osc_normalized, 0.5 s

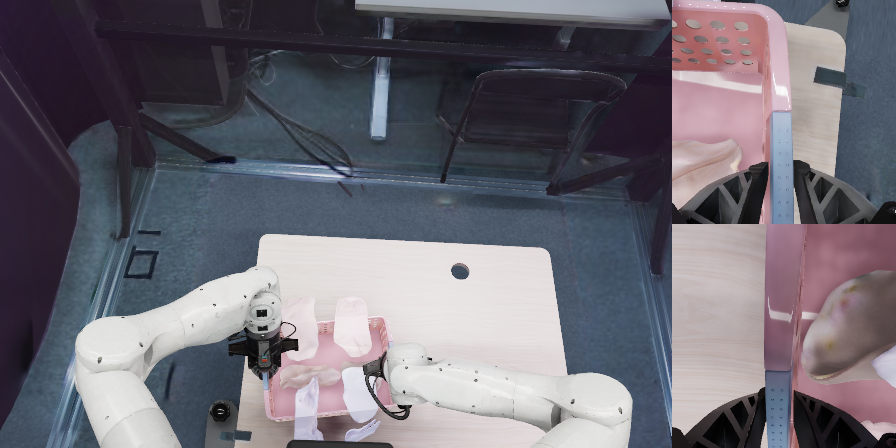R 352 -125 122, 35 0 -94, -14 99 -5, 14. L 307 160 122, -40 2 -92, -14 99 8, 14. Camera -8 16 1398, 48 0 -88, 4 -100 2

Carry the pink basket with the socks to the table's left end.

[-0.078, 0.064, -0.055, 0.002, 0.000, -0.155, 1.00, 0.096, 0.077, -0.055, -0.002, 0.003, -0.147, 1.00]
